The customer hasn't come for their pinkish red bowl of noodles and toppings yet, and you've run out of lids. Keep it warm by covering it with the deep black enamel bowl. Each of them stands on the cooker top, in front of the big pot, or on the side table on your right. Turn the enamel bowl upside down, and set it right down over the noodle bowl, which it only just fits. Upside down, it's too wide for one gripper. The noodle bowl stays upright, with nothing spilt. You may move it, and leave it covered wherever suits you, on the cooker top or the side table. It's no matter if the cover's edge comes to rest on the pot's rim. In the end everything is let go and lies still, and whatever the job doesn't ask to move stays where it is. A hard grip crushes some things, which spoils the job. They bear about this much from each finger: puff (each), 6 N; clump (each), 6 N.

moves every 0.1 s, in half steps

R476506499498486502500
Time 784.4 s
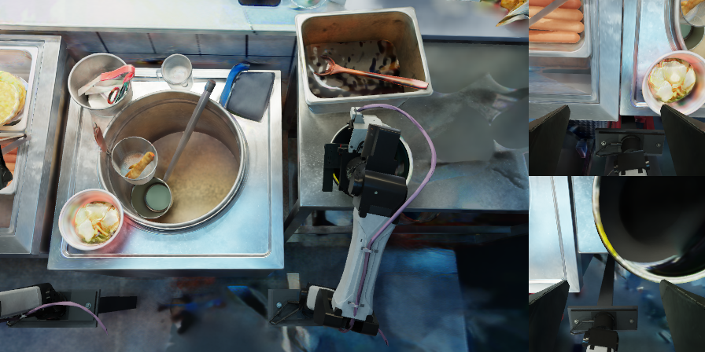C574 R555725309500588548600501498087 L361725309497587548600501503087

R452512497494474502500
R410522495490450503500
R382526493488434503500
R356536492486418505500
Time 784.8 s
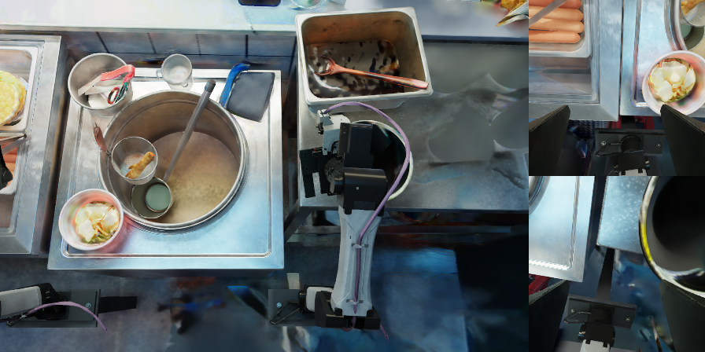C574 R541728308488590542597502524087 L361725309497587548600501503087

R344540489486410505500
R337544484486404503491
R335544480488404503491
R337546478492404504485
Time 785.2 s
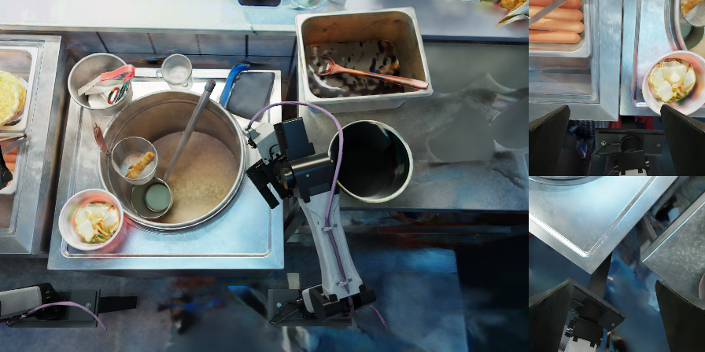C574 R517734306473593525577506563079 L361725309497587548600501503087

R337546478496406504490
R337546474500408506485
R337546472502412506490
R339542471505414510486
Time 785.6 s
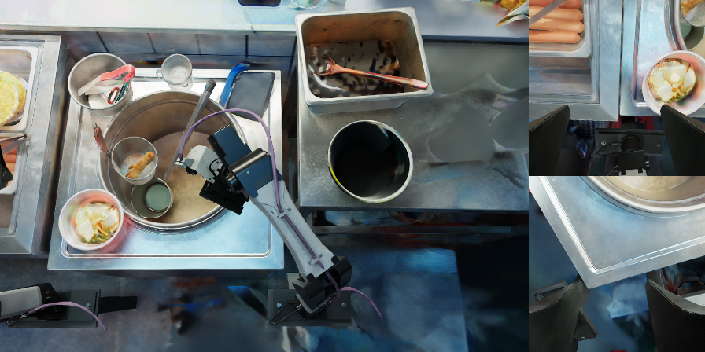C574 R488746301465594503532509594058 L361725309497587548600501503087

R337538470509416513490
R335532470515416519485
R336530468517418521490
R336530464519418523486
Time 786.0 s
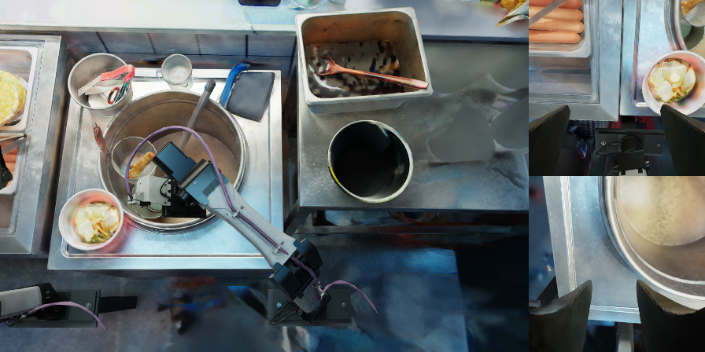C574 R462755296461592493489503599040 L361725309497587548600501503087

R336532462521420525490
R336534458520420527494
R338534456520420529500
R348536459516428531500
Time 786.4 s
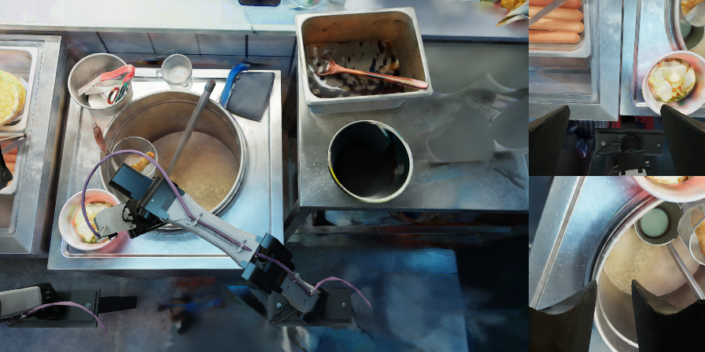C574 R437764291456588485452490587033 L361725309497587548600501503087

R360536460514434531500
R390532464511450525500
R414526467507464520500
R443508477503476514500
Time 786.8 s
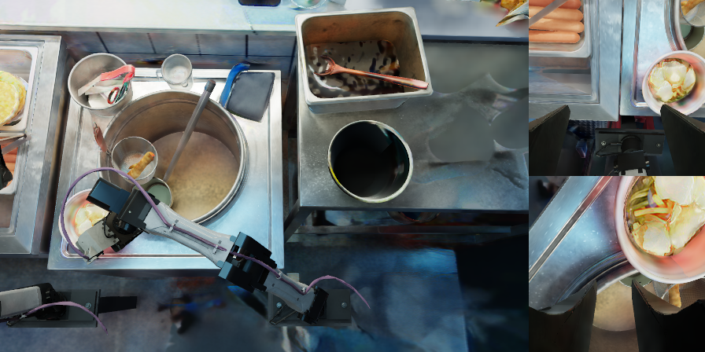C574 R422773286453585479434481573033 L361725309497587548600501503087

R465492486501486512500
R475482490499490510500
R479482491499494510500
R481482491499494510500
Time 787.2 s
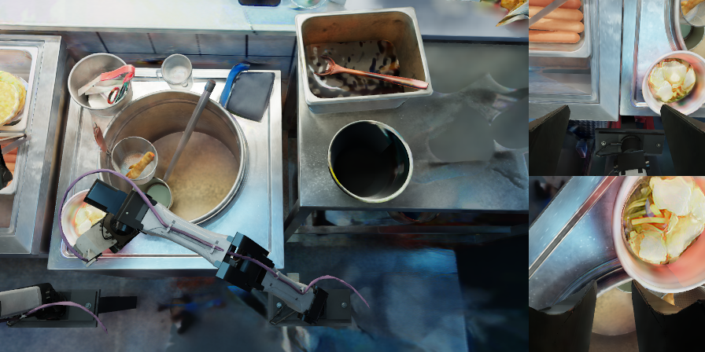C574 R420773286452585478432480571033 L361725309497587548600501503087

R483486489498494508500
R486488491498496506500
R488490493500496504500
R494498494
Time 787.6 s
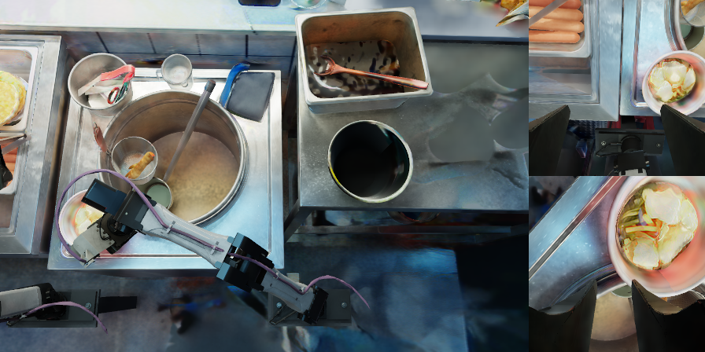C574 R418771285449583477432477569033 L361725309497587548600501503087

R498502496
R502504500
hold
hold
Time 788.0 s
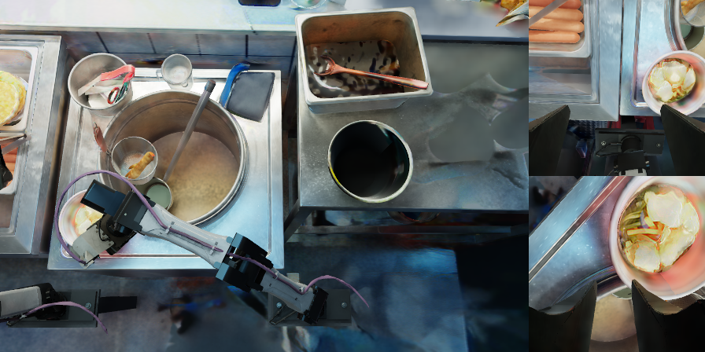C574 R418771285450583476431478569033 L361725309497587548600501503087

hold
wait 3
R486514493
R473526482
R461542476
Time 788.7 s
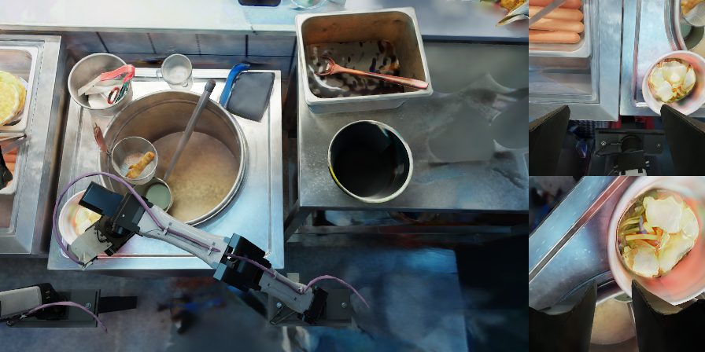C574 R415774283450583476430477568033 L361725309497587548600501503087

R459548474
R467546482
R473540490500506500500
R484524497500506500500
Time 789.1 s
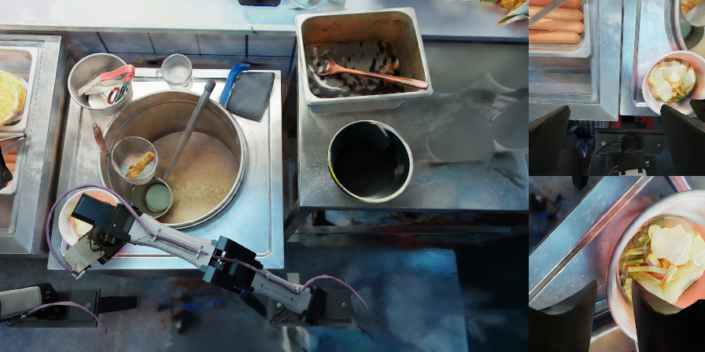C574 R409781280449583475430477567033 L361725309497587548600501503087

R494514500500506498500
R500508500500506498500
R500506502
R500504500
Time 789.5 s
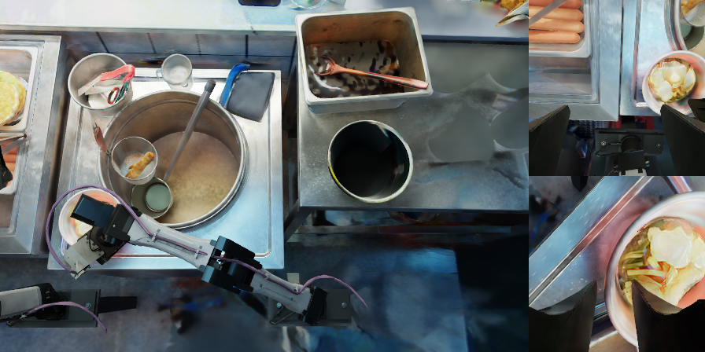C574 R409782280449582475430478568033 L361725309497587548600501503087

R502506500
R502506500
R504506498
R504506498
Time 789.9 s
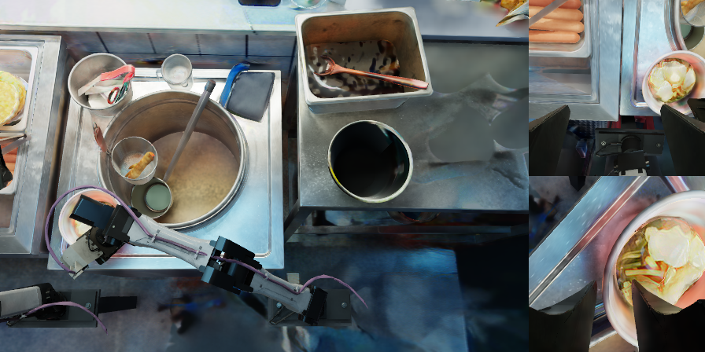C574 R408781280449583476431477569033 L361725309497587548600501503087

R504506498
R504504498
hold
hold
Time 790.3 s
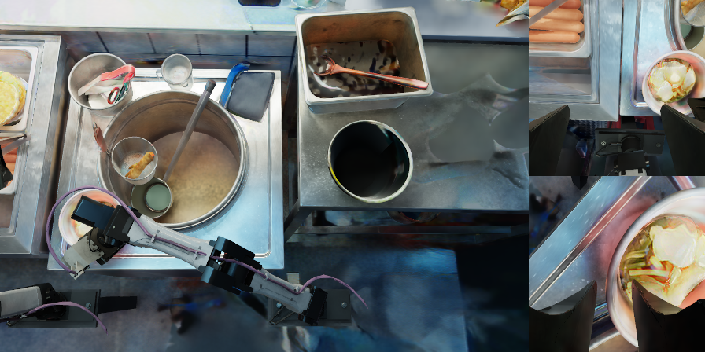C574 R409783280450583476431478570033 L361725309497587548600501503087

hold
R498496500
R500496500
R500496500
R500496500
R498496500
R500496500
R500496500
R500496500
R500496500
R500496500
R500496500
R500496500502500500468
R500496500502500500468
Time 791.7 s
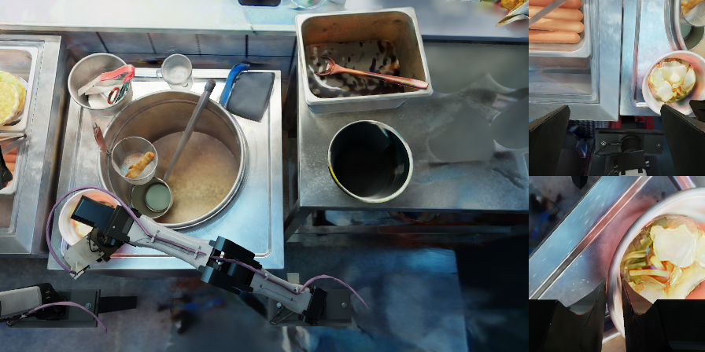C574 R409783280450583476431478570014 L361725309497587548600501503087

R500496500502500500487
R500496500
R500496500
R500496502
R500478498
R500460494
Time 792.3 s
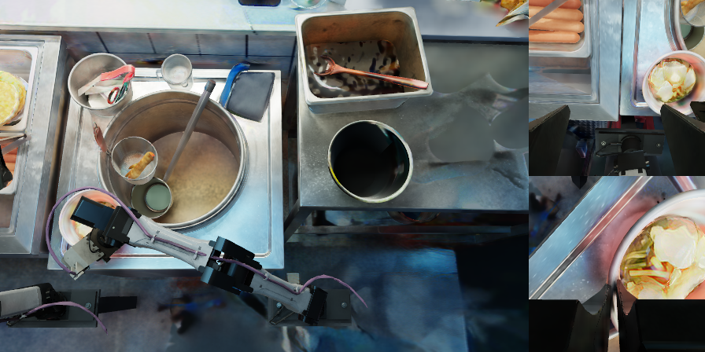C574 R409783279450583477431478569004 L361725309497587548600501503087

R503426486
R503400482502502506497
R515366485503506512497
R529336490507508518497
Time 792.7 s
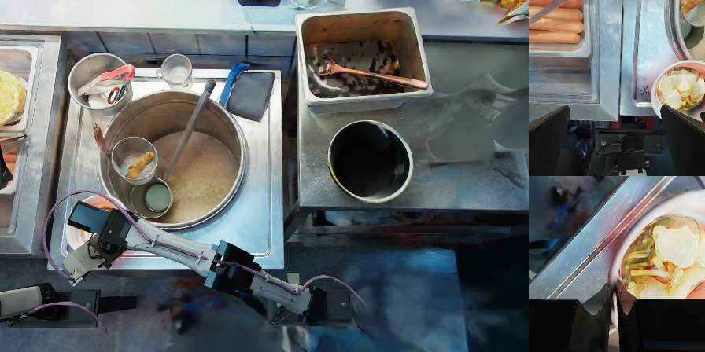C574 R414778275458587474430487570004 L361725309497587548600501503087

R555316513509514521497
R576306537511518525497
R595326556509520523497
R614360577507526514497
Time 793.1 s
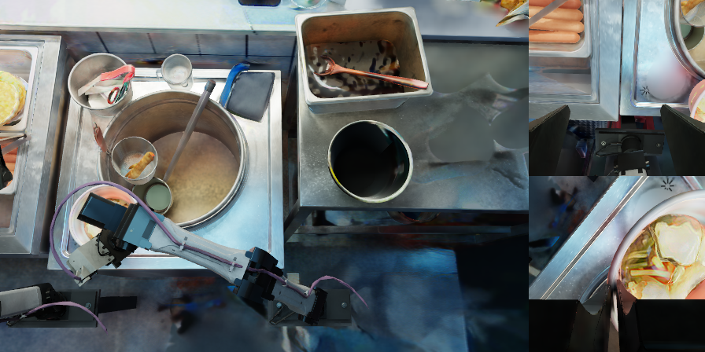C574 R429751276451585479436482575004 L361725309497587548600501503087

R619388583503530510497
R618400577504532508497
R620398565506540508497
R625392555507546510497
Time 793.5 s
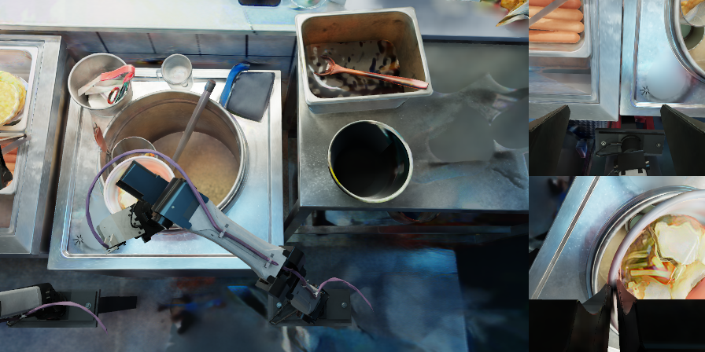C574 R449738288449585489451482586004 L361725309497587548600501503087

R634392546507562510497
R642398540508574508497
R648410541506588506497
R652422543506596504497
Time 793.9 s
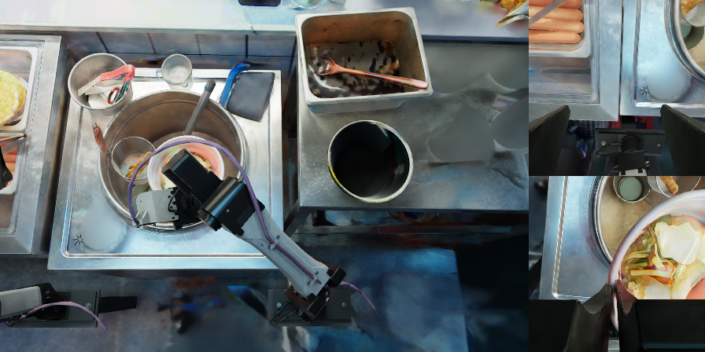C574 R471724293447584510486479597004 L361725309497587548600501503087

R655436553506598502497
R659446559504596500497
R661456561506594500497
R659456561510590503497
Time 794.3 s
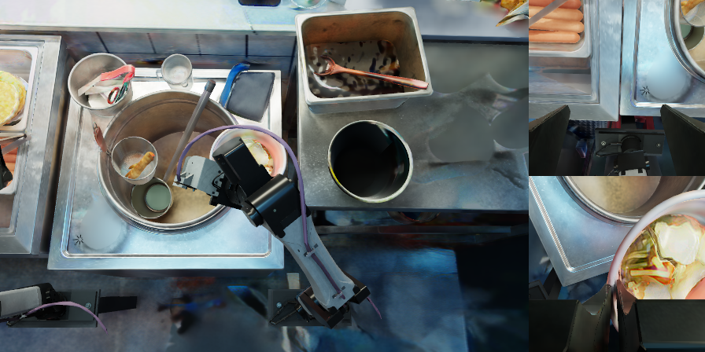C574 R496718301460586531533482593004 L361725309497587548600501503087

R663454552514588503497
R670458538512586501497
R671464528512584501497
R669470522512582499497
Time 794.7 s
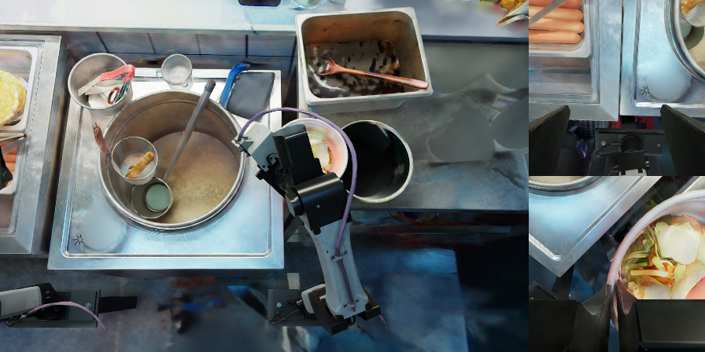C574 R522715307478585547571481568004 L361725309497587548600501503087

R670474512512580499497
R672482502508578496497
R673488492506576494497
R671490486504572494497
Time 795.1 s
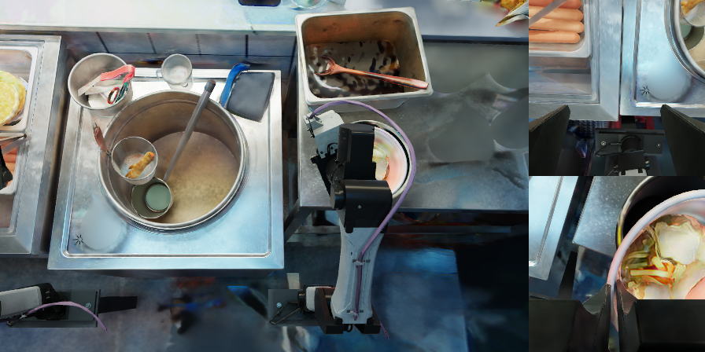C574 R546713308497584554591480536004 L361725309497587548600501503087

R669490480504568494497
R668488478504566494497
R667490480502562492497
R667492488502558492497
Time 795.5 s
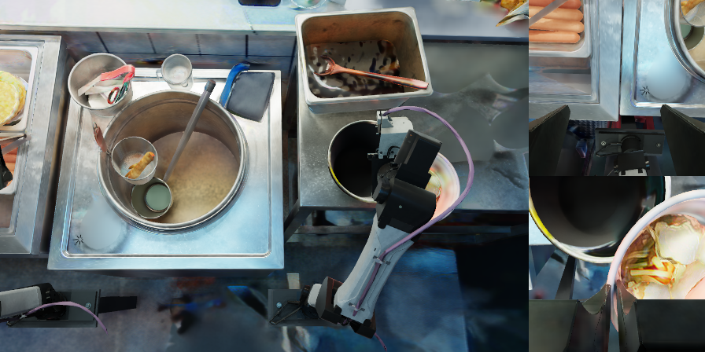C574 R576714304520585550598480495004 L361725309497587548600501503087

R669502494502548492497
R670510498502542492497
R659530519502522492497
R646548539502506492497
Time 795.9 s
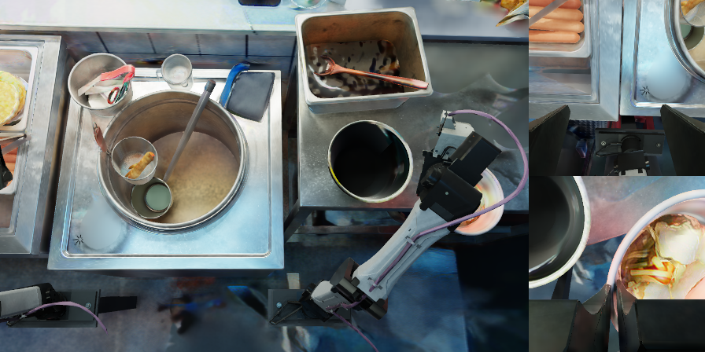C574 R603718305532584544594479472004 L361725309497587548600501503087

R619572561502484494497
R594598572498468498497
R568614576496458500497
R554618575496454500497
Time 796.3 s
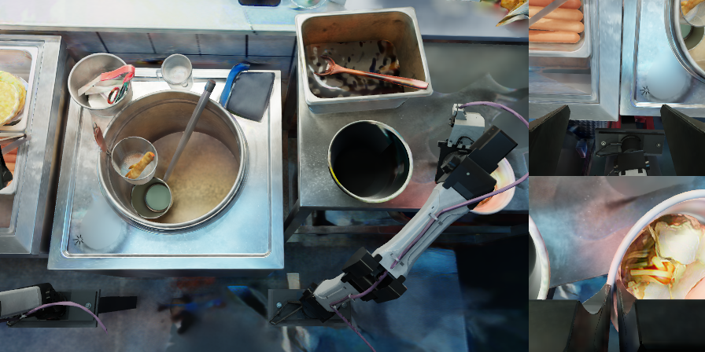C574 R617734317527583548596478484004 L361725309497587548600501503087

R539604556498462498497
R530592540500470498497
R521568519500480498497
R518550507500488498497
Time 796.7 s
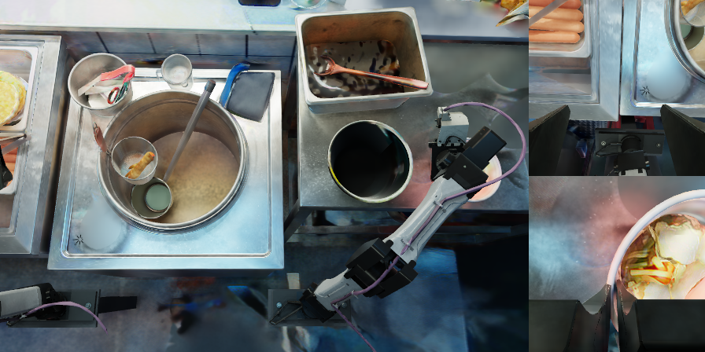C574 R619750323519584551598479498004 L361725309497587548600501503087

R518526503500494496497
R518508499
R520496501502498494497
R518496501
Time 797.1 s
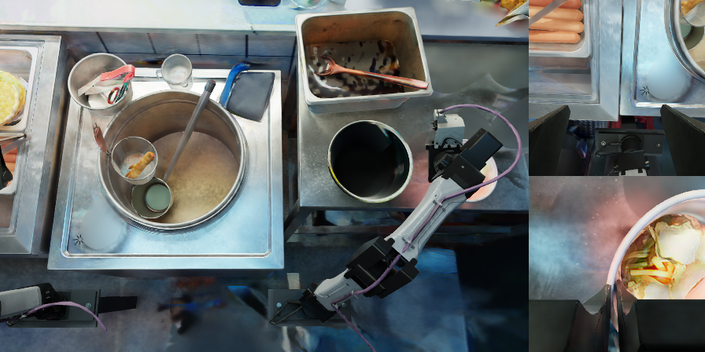C574 R619752323518584550598479500004 L361725309497587548600501503087

R518496501
R518496501
R516498499
R512498499
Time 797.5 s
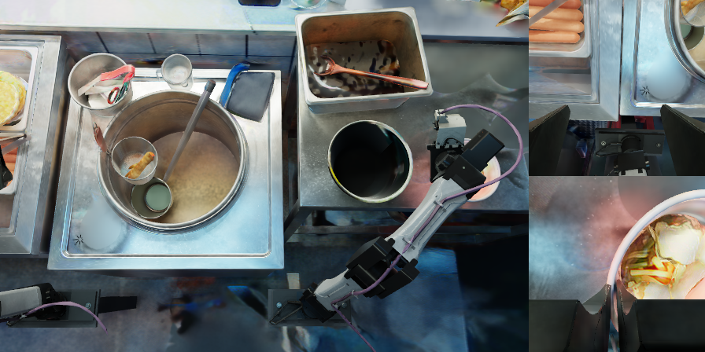C574 R620752323519584551597478500004 L361725309497587548600501503087

R508500500
R504500502
hold
R502500502502500502529
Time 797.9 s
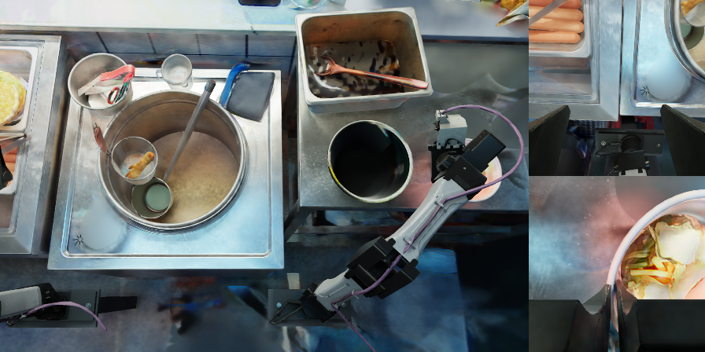C574 R621752323520584551597477500004 L361725309497587548600501503087

R502500502502500502529
R500500500500500502520
hold
hold
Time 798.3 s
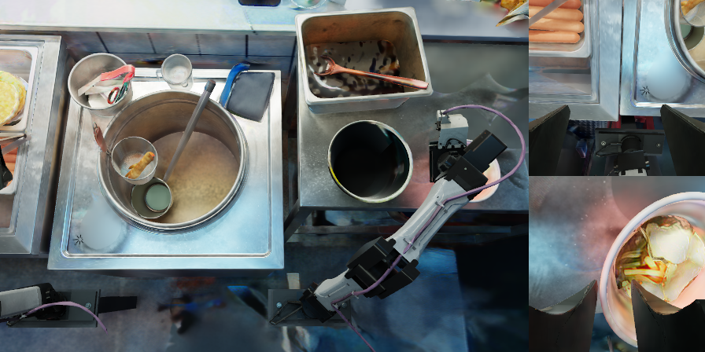C574 R622751323520583552597476500032 L361725309497587548600501503087

R496504500
R494496494
R493486488
R491466477
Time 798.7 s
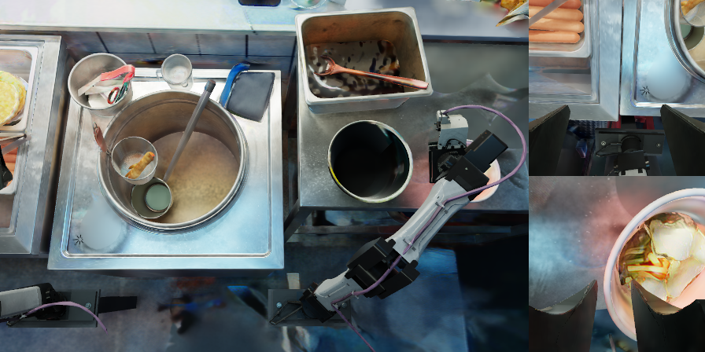C574 R621751322518584551598478501032 L361725309497587548600501503087

R490448469
R488434465
R486422463506500494500
R489434475508500492500
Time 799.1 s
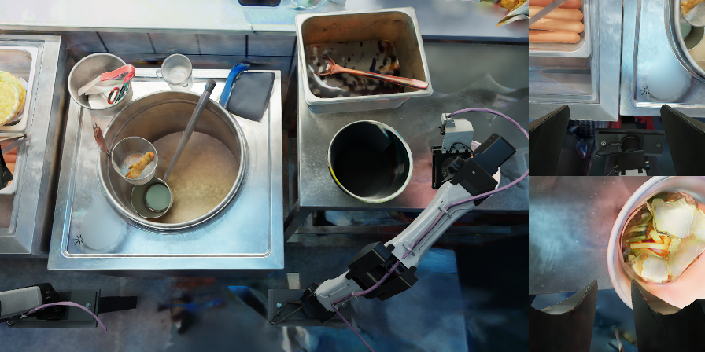C574 R619746317516586549598481500032 L361725309497587548600501503087

R493448486509498490500
R492464492506498492500
R492472494504498494500
R492472494504500494500
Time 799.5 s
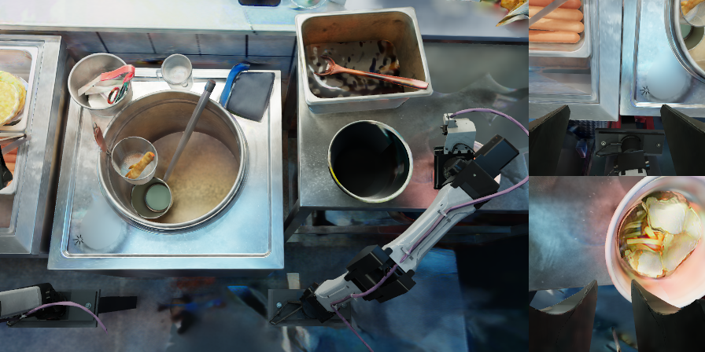C574 R619743317518585550598480500032 L361725309497587548600501503087

R492472494504500494500
R494476494504500494500
R496482496
R498494498
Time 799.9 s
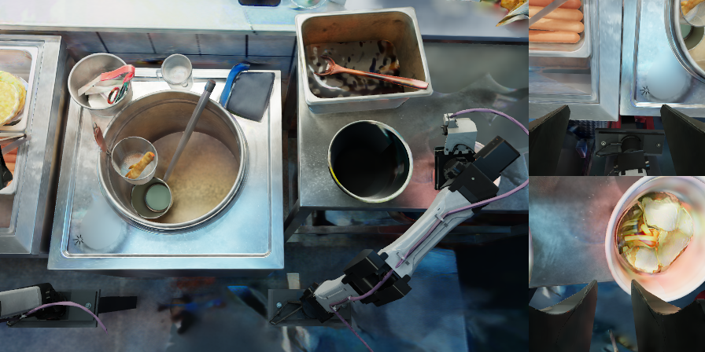C574 R618739316520583552597477500032 L361725309497587548600501503087

hold
R500506500
R500506500
R500506500
R500506500
R500506500
R500506500
R500506500
R500506500
R500506500
R500506500
R500506500
R500506500
R500504500
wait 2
R492496492502512508500
R485488483503522514500
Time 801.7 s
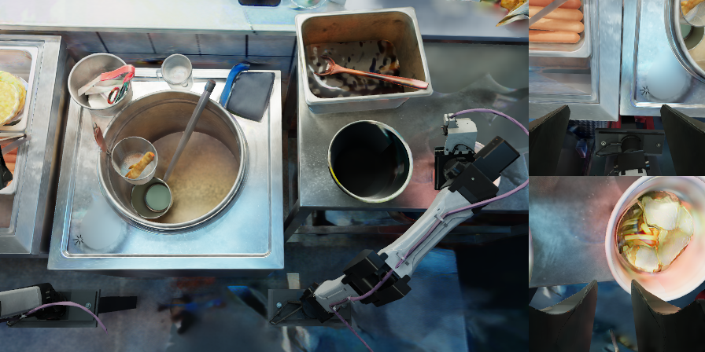C574 R618739316520583552597477499032 L361725309497587548600501503087

R468478470507542524500
R458464461512556533500
R445454453516572541505
R433452450517584547505
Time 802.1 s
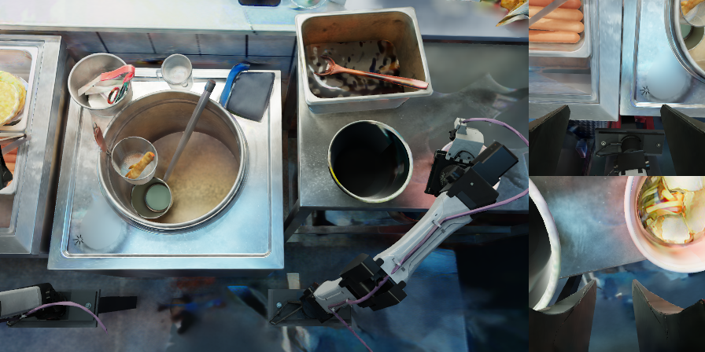C574 R612738310517586548597493478034 L361725309497587548600501503087

R424460456515590551507
R416472461511594557500
R412486467506594560506
R411494475502596562500
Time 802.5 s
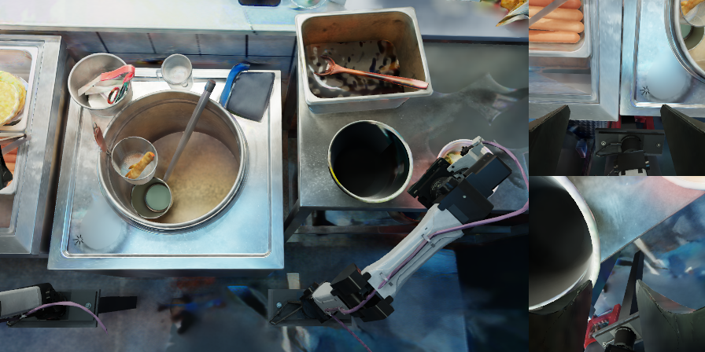C574 R597734302512589543573521435042 L361725309497587548600501503087

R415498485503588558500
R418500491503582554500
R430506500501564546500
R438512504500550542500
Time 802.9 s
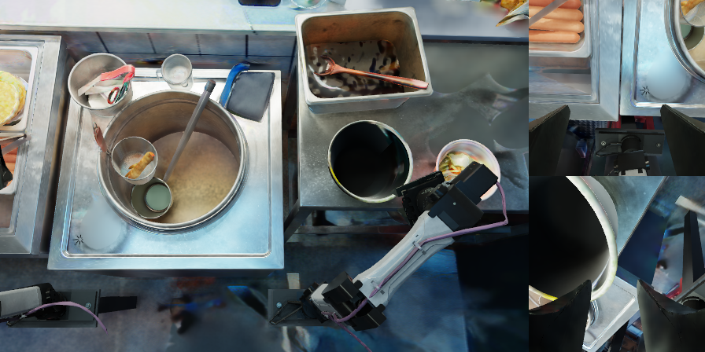C574 R587736299505592538536534413043 L361725309497587548600501503087

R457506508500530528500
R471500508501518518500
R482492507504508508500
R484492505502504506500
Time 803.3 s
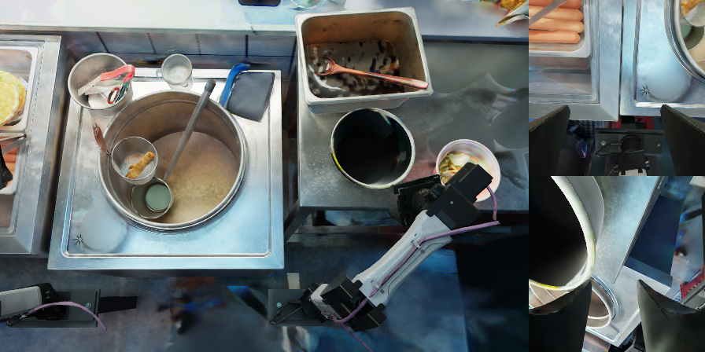C574 R584737300501593537524536410043 L361725309497587548600501503087

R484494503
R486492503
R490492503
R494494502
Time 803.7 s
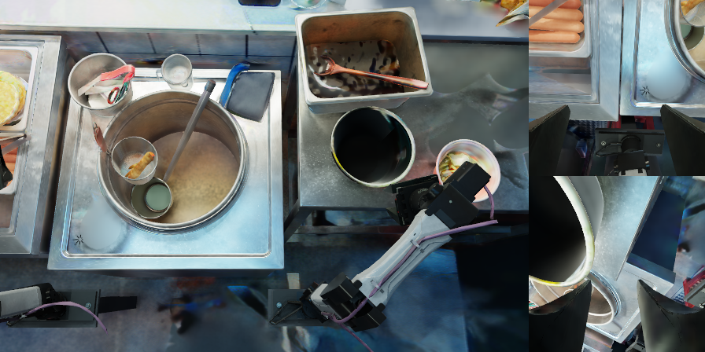C574 R583737300499593537522536409043 L361725309497587548600501503087

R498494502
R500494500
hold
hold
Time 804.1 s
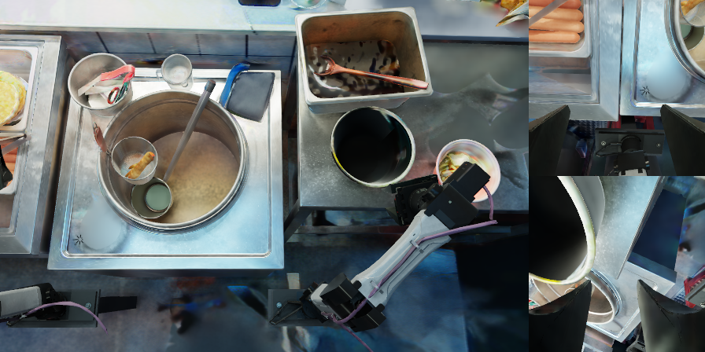C574 R582736300499593537522536410043 L361725309497587548600501503087

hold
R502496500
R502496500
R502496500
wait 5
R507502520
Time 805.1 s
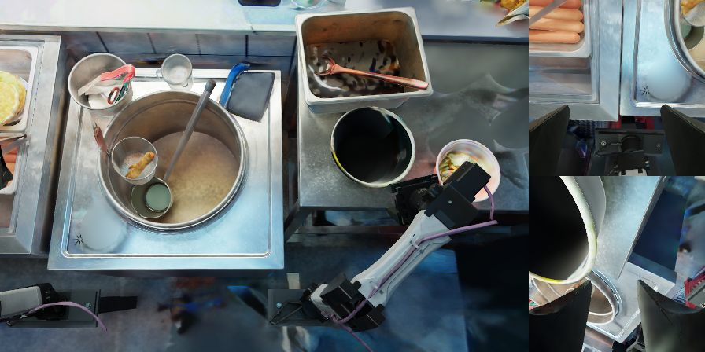C574 R582736300500593538523537410043 L361725309497587548600501503087

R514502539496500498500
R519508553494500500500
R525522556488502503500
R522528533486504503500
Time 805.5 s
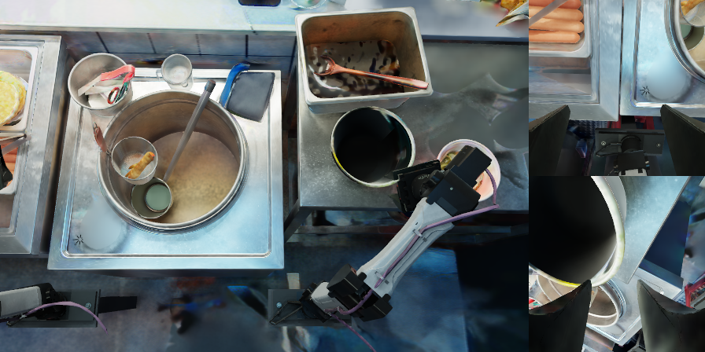C574 R584734308500592539525538411043 L361725309497587548600501503087

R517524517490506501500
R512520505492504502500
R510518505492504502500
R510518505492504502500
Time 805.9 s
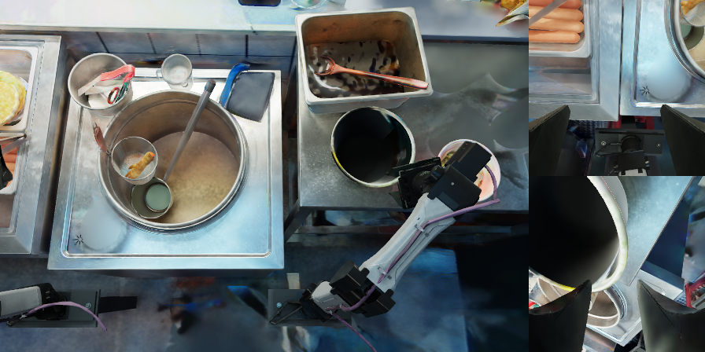C574 R584734309500592538524537410043 L361725309497587548600501503087

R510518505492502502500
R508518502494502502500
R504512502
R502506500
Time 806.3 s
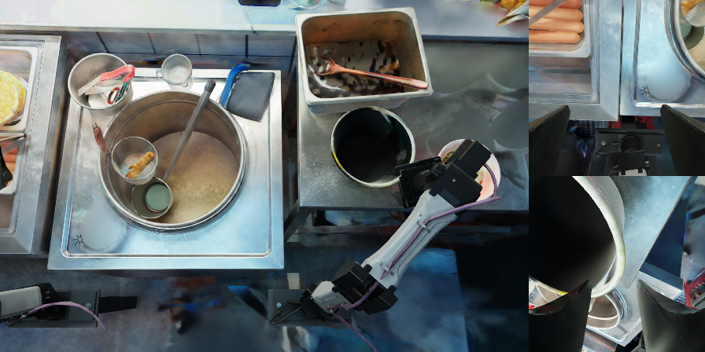C574 R585736309500593536523535409043 L361725309497587548600501503087

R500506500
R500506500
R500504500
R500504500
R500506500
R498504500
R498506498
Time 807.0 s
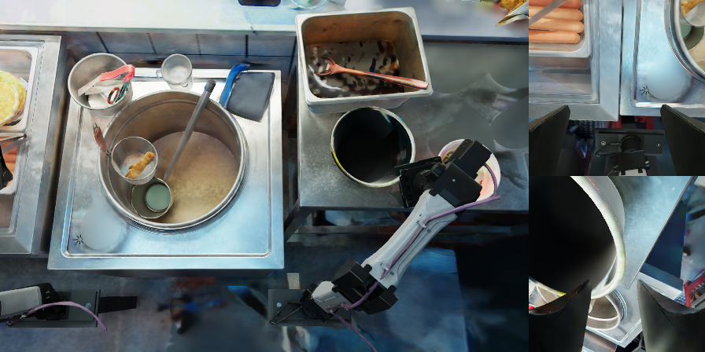C574 R586736310501593536523534409043 L361725309497587548600501503087

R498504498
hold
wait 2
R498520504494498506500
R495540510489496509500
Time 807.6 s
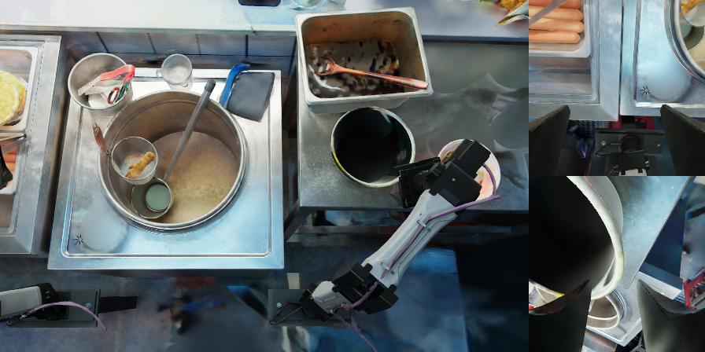C574 R585738310499594534523533409043 L361725309497587548600501503087

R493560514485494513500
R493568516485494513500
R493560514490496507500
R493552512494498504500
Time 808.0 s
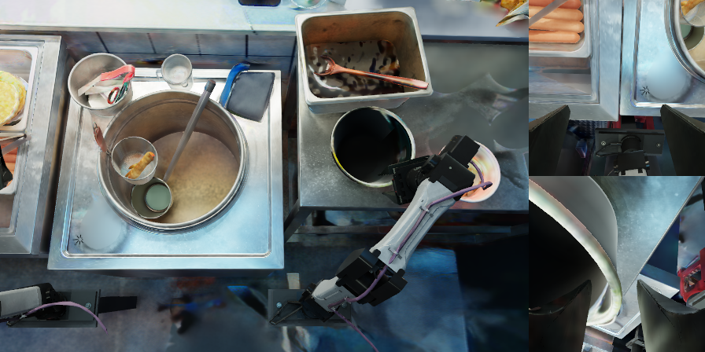C574 R585747312493596528524529407043 L361725309497587548600501503087

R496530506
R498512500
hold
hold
